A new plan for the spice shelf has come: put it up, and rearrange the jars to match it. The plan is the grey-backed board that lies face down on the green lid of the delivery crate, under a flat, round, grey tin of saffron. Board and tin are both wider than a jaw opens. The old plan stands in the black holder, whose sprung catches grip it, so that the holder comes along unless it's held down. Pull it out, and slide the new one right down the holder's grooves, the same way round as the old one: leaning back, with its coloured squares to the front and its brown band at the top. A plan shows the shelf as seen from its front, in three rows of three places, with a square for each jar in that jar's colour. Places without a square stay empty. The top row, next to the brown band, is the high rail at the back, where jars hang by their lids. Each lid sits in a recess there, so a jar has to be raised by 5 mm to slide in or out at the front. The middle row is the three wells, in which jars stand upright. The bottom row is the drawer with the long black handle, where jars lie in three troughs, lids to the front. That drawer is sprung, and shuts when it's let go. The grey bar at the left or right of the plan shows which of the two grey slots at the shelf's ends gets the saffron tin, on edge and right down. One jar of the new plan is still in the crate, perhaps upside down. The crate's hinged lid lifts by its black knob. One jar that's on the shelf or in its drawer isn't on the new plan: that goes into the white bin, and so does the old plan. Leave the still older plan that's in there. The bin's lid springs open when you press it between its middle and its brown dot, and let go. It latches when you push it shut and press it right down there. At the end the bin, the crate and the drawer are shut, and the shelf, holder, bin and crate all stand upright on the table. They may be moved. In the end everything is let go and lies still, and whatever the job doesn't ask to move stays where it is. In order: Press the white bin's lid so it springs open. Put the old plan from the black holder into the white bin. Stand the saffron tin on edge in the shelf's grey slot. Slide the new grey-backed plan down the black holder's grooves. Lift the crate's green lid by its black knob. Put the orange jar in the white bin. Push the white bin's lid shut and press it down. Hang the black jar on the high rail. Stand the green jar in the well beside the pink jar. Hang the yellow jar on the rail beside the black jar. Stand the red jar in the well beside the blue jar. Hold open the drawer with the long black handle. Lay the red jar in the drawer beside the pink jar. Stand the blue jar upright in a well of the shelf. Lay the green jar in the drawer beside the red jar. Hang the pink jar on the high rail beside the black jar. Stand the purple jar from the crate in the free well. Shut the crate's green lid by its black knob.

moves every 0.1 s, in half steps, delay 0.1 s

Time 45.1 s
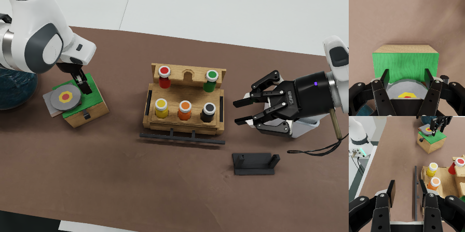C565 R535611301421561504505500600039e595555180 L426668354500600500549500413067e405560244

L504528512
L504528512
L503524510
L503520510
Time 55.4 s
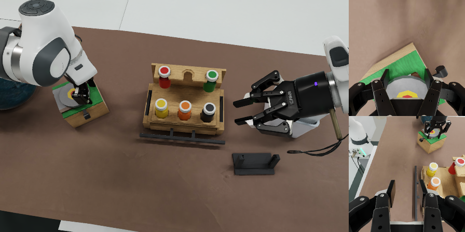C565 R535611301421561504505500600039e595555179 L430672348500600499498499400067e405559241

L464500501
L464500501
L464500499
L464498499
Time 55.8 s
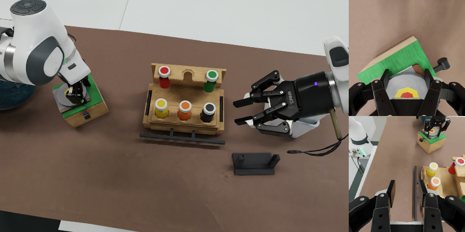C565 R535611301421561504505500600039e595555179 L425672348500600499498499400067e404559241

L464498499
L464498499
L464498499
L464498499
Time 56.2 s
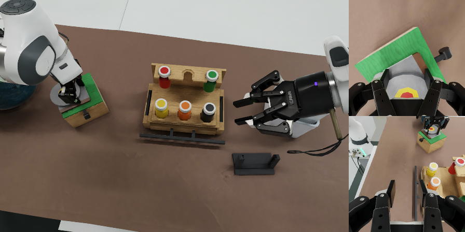C565 R535611301421561504505500600039e595555179 L420672348500600499498499400067e403559241

L464500499
L464500499
L464500499
L476498499
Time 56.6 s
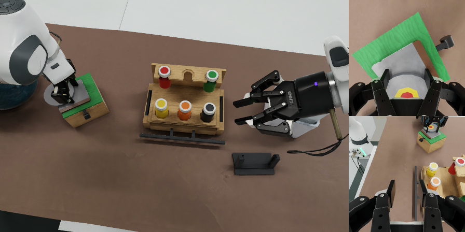C565 R535611301421561504505500600039e595555179 L414672348500600499498499400067e402558240

L486498498
L496498499
hold
L504474497
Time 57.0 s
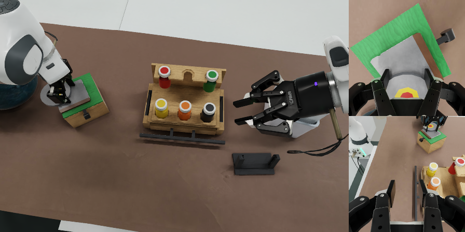C565 R535611301421561504505500600039e595555179 L412672348500600499498499400067e402558240

L508448497502498500500
L502442486508470487500
L494442472513444476500
L478460456516416466500
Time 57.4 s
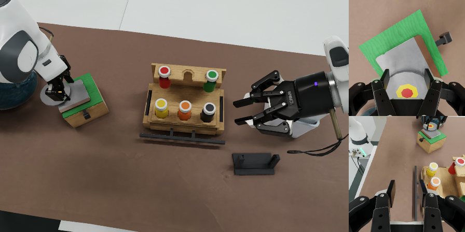C565 R535611301421561504505500600039e595555179 L413667349505600502504502400067e401557236

L467476448519398459500
L464486440518390453500
L465488436516388450500
L469486435511392444500
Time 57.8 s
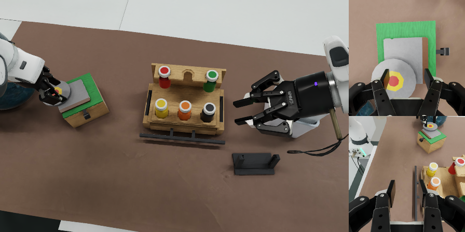C565 R535611301421561504505500600039e595555179 L409663344523596519552505415067e399555222

L472484437506394439500
L472486443501398431500
L473486451496404424500
L474492469489410417500
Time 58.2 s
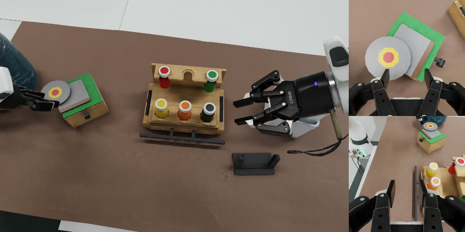C565 R535611301421561504505500600039e595555179 L403662336537584540587483455067e396555207

L478498485486416411500
L478504503482424406500
L480510515479430400500
L475514527479436400500
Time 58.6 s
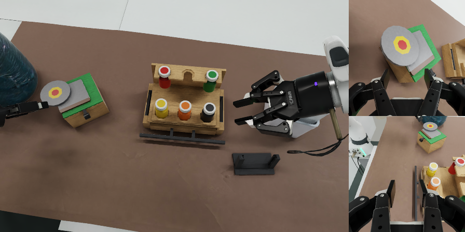C565 R535611301421561504505500600039e595555179 L397663332552562559577436500067e391556203

L469522538477440400500
L471526540477450414500
L473528540478458428500
L483520537484476454500
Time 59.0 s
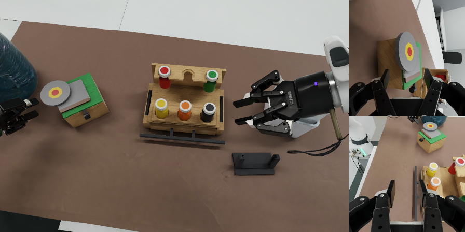C565 R535611301421561504505500600039e595555179 L392665333557542570540411521067e388556208

L492510533488488473500
L498502531492498487500
L500494528495500493500
L499494526497502494500
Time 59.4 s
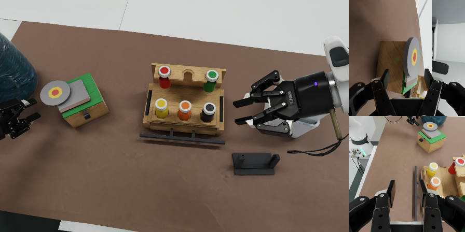C565 R535611301421561504505500600039e595555179 L391667334556538573526408528067e388556214

L499494526497502494500
L501500522
L500504516
L499508508
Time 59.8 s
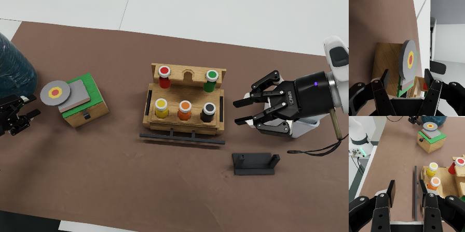C565 R535611301421561504505500600039e595555179 L391666337557537573523407528067e388556216

L498504502
hold
L499496496
L501494496
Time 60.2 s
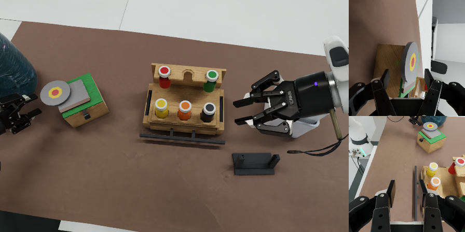C565 R535611301421561504505500600039e595555179 L391667338558538572524407530067e388556219

L501494496
L501494496
L501494496500500500472
L501494496500500500472
L501494496500500500473
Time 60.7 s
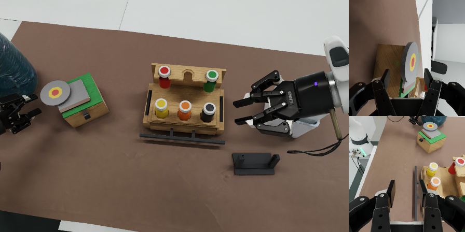C565 R535611301421561504505500600039e595555179 L391667338558538572524407530058e388556219

L501494496502500500489
L501494496
L501496496
L501496496
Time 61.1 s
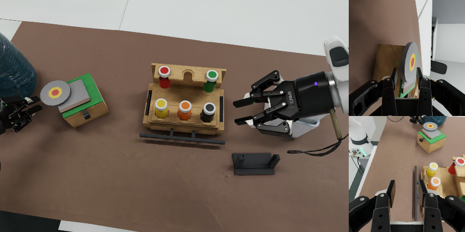C565 R535611301421561504505500600039e595555179 L391667338558538572523407529039e388556219

L501498494
L501500494
L501502494
L499502496
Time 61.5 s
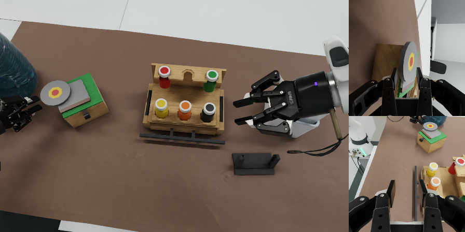C565 R535611301421561504505500600039e595555179 L391667338558537572523407529039e388556218

L503508508
L509514521
L516520532
L526526543
L531534552
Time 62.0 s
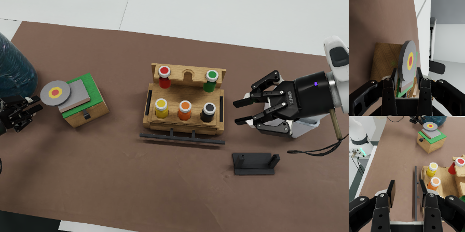C565 R535611301421561504505500600039e595555179 L392666338558536573522407529039e388556219

L534542558
L523542551497502506500
L512538543497502506500
L504532534499502506500
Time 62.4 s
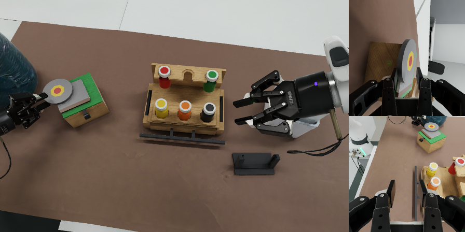C565 R535611301421561504505500600039e595555179 L396668342558536573521407529039e389556223

L500524528
L501522526
L501520524
L503522522
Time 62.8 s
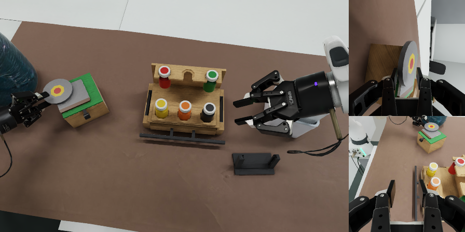C565 R535611301421561504505500600039e595555179 L396668344558536573522407529039e390556225

L502524514
L501520508
L498512502
hold
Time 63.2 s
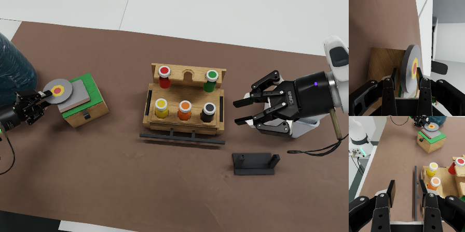C565 R535611301421561504505500600039e595555179 L397672346558538572524407529039e391556230

L499496496
L499492496
L499492496
L499476496502500498462
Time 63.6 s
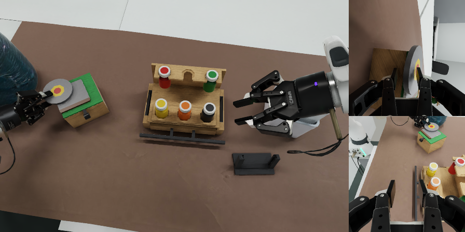C565 R535611301421561504505500600039e595555179 L397672347558538572524408530039e391557231

L499460496502500498462
L499440494500500498463
L499428490500500498478
L490420471494500501484
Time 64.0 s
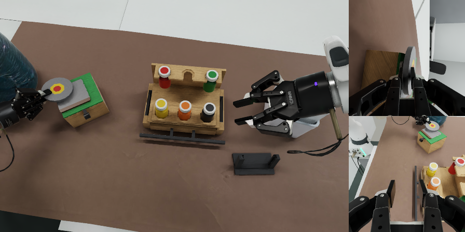C565 R535611301421561504505500600039e595555179 L397667348558535573523406526014e391556228

L478418454492500503489
L508408440501510510490
L539402430510522517490
L587418422520536528490
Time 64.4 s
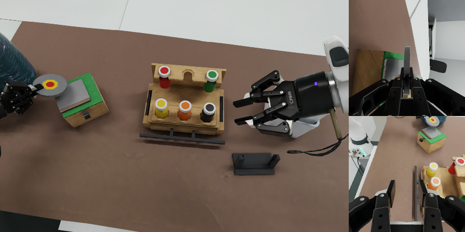C565 R535611301421561504505500600039e595555179 L396656346560538571528408526011e389556216

L617436420525544535490
L633452420530550541490
L637464422534554546490
L637468426536554546490
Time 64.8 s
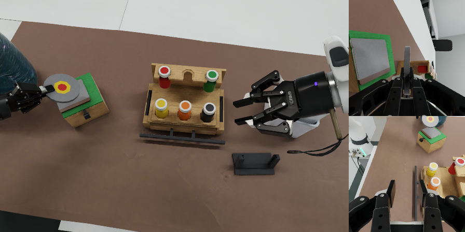C565 R535611301421561504505500600039e595555179 L414646338569539561546411505011e388557201

L636468428538556545490
L634468430542556541490
L632466432543558539490
L630468433545558536490
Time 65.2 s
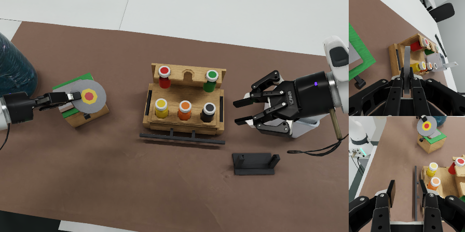C565 R535611301421561504505500600039e595555179 L437642329577544547559424472011e388558195

L628468433545558534490
L627466437547558532490
L628464443548560530490
L628462447550560526490
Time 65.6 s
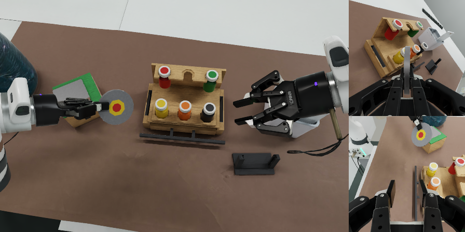C565 R535611301421561504505500600039e595555179 L459638319583547532555444439011e387559193

L628464449550560524490
R480516499 L629468451549562520490
R460532499 L631472457549562518490
R435552498 L634476460548564516490
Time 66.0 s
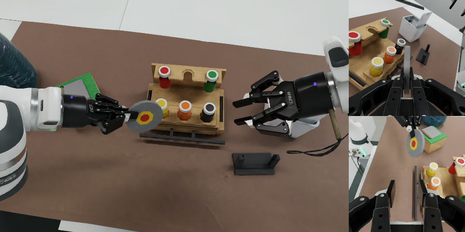C565 R534611301421561504505500600039e595555179 L480631310586548517536468412011e387559195

R419564500 L635480466546564514490
R420564502 L622484474542558513490
R426560508 L606488480538550513490
R435552513 L568496495526532511490
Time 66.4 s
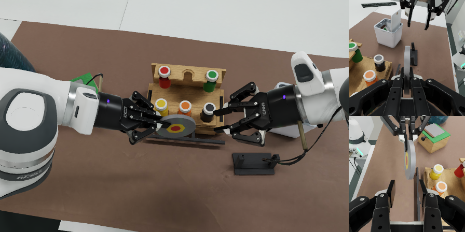C565 R524619299422562505506500600039e594555180 L500627302587549502507491401011e390557202

R440546518 L535500504515518508490
R456532518 L509504509507508505490
R470520516 L495504509505504505490
R482510514501496504500 L493502505503504506490
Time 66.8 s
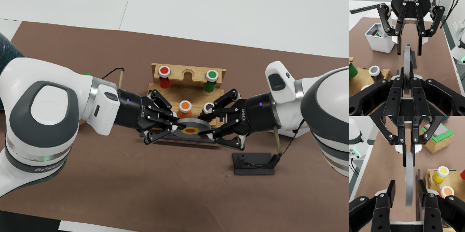C565 R517626299422563505507501600039e593554183 L508626301586551497497499400011e393556207

R486502514 L493502505503502506490
R488500514 L493500507
R490498513 L495500507
R491496511 L497500504
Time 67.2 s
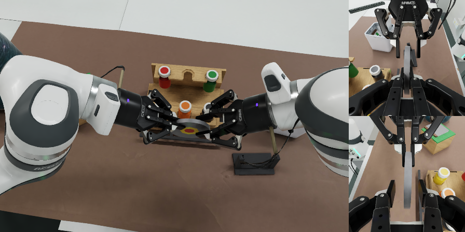C565 R516627300421562504505500600039e593554185 L507627301585553497496501400011e393556207

R495496509
R499498504
hold
R504500499
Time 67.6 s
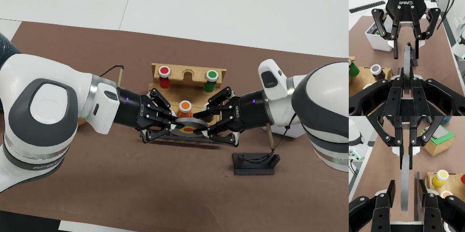C565 R514626301421561503505500600039e593554187 L507627302585553497496501400011e393556207

R504500497
R504500497
R504500497
R503500496
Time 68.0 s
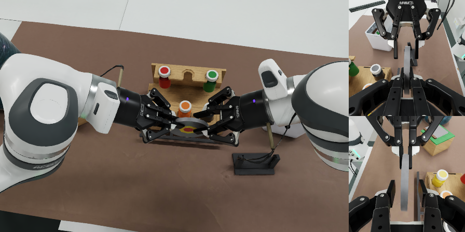C565 R515627302421561504505500600039e593554187 L507627302585553497496500400011e393556207

R503498496
R501498496
R501498496
R501498496
R501498496
R501498496
R501498496
R501498496
R501498496
R501498496
R501500496500500500460
R501500496500500500460
R502502498500500500461
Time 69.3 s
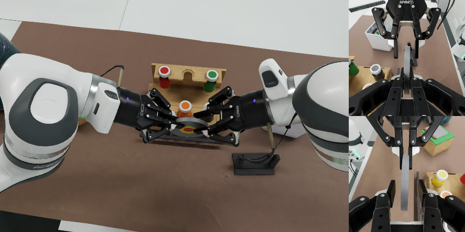C565 R515626301421561504505500600024e593554186 L507627302585553497496500400011e393556207

R502502498500500500476
R504504499500500500489
R504504499500500500489
R504504499500500500489
R504504499
R504502499
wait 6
L498498500500500500540
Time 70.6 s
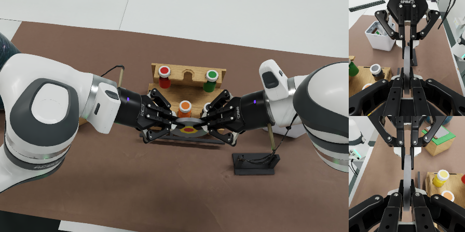C565 R515626301421561503504500600010e593554186 L507627302585553497496500400011e394555207

L498498500500500500540
L498498500500500500540
L498500502500500500540
R494496499 L496502503500500500532
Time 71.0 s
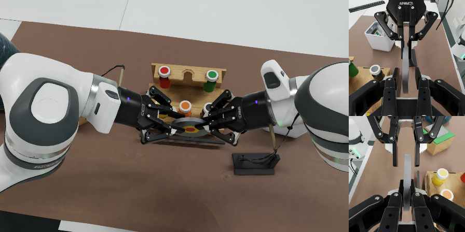C565 R516627301421561504505500600010e593554186 L507626302585553496496500400040e394555207

R492496499 L496502503500500500520
R492496499 L496502503500500500508
R492496499 L496502503
R492496499 L496502503
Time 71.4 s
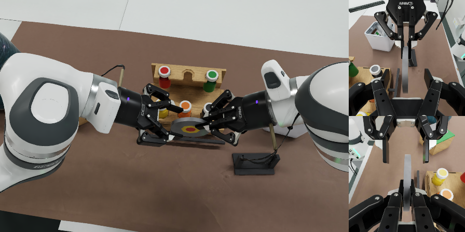C565 R516627301421561503504500600010e593554186 L507626302585553496496500400066e394555207

R492496499 L496502503
R494496501
R496496503
R498496502
R499498504
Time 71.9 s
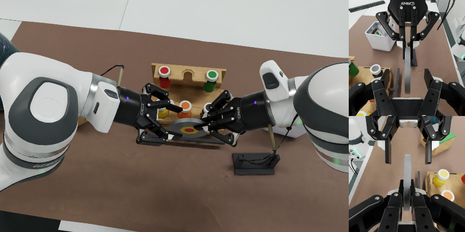C565 R515627301421561503504500600010e593554186 L507626302585553496496499400066e393556207

L476488499
L450472501
R521488503494506499490 L419468513499498504500
R541476505490512497490 L398464519497494508500
R562480512470532490490 L388496539493488521500
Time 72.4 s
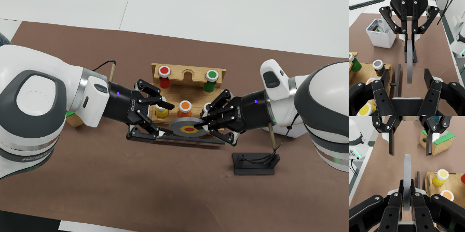C565 R516626301421561504506501600010e593554186 L499625304583555495495499400066e392556206

R578490514455548482490 L390528555488484534500
R585504517440562476490 L398554568487480540500
R587514519432570473490 L405566579485480542500
R586520523430576471490 L411574588483480543500
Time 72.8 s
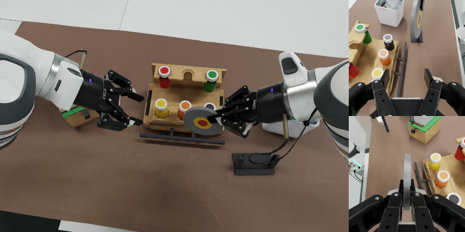C565 R526623305427568509537527589010e593554183 L478631313570571499505494400066e393556206

R584524525430580471490 L414580596484480545500
R582526528434584472490 L414580600484480545500
R584526527436588472490 L416580602486480544500
R582526528440588474490 L416578602488478544500
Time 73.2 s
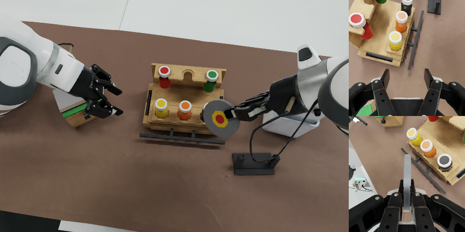C565 R536625308439578512569546556010e592555183 L463643325553585500517489402066e397555213

R583524530444586475490 L418578599490476544500
R572522527453574478490 L418578601492476545500
R564520524459564479490 L421578603496476545500
R543518519472538486490 L421578605498476545500
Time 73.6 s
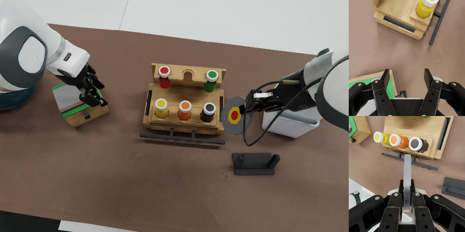C565 R546627311452587514588547506010e589555184 L446655337530595499531489406066e402556227

R528516516483518490490 L423578607498476543500
R520514514491506491490 L434570597499478536500
R518514512493502493490 L445562592500480532500
R515514510495500493490 L472540566501486520500
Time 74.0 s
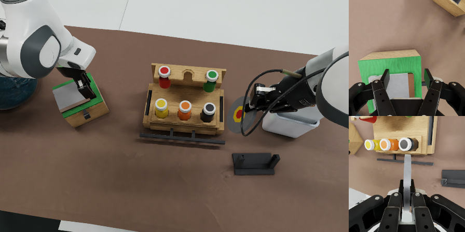C565 R549628312456589513589545491010e589555185 L431667350506600498544496410066e405559240

R515514510495498493490 L496520545503492510500
R511510511495498495490 L512504527
R507506509 L514494516
R503502506 L516492514
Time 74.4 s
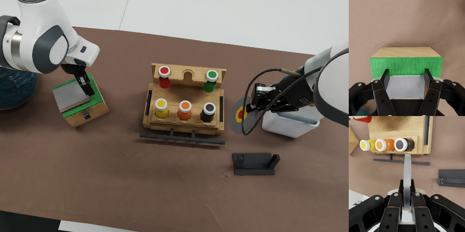C565 R550629313458590511590543491010e589555187 L427672355500600498548498412066e406561247

L516494512
L515496508
R499500496 L513500506
R499500496 L510502503
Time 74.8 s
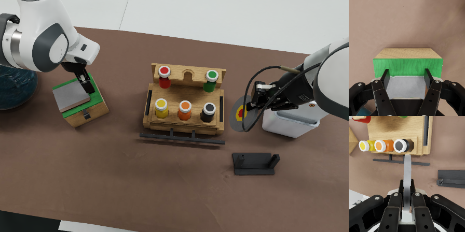C565 R550629314458590510590543491010e590555189 L428671356500600499548499412066e406561247

R501500496 L506504501
R501500496 L504504501
R501500496
R501500496
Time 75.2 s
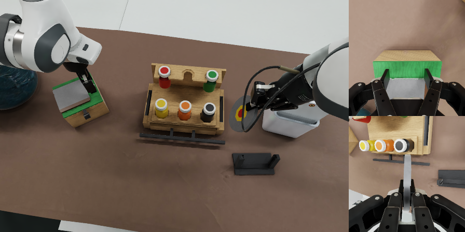C565 R550629314458590510590543491010e590555189 L429671357500600500548500412066e406561247

R501500496
R501500496
R501500496
R501500496
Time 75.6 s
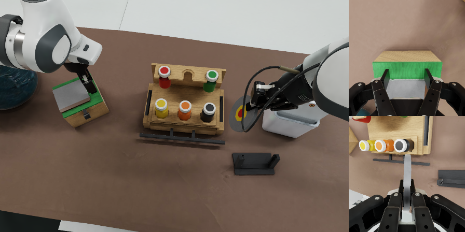C565 R550629314458590510590543491010e590555189 L429671357500600500548500412066e406561248

R501500496
R501500496
R501500496
R501500496
R501502496
R502502498
hold
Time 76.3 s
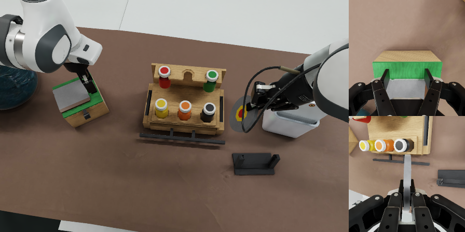C565 R550629314459590511590542491010e589555188 L429671357500600500548500412066e406561248

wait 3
L498508500
L498516498
L498524498
L496532497
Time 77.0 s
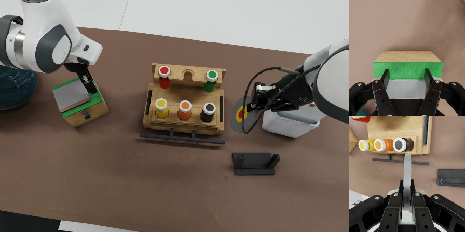C565 R550629313459591510590542491010e589555188 L429672357500600500548500412066e407561248

L495526495
L495520495
L497510492
L497506492
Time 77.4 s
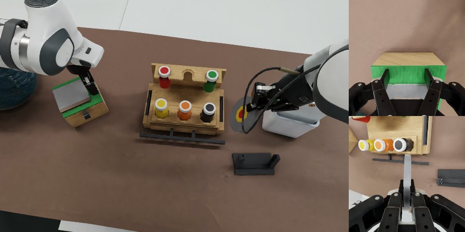C565 R551629313459591511590542491010e589555188 L429675357500600500548500412066e407562250

L491502489
L484502486
L475500481
L467500476
L460500471
L457498465
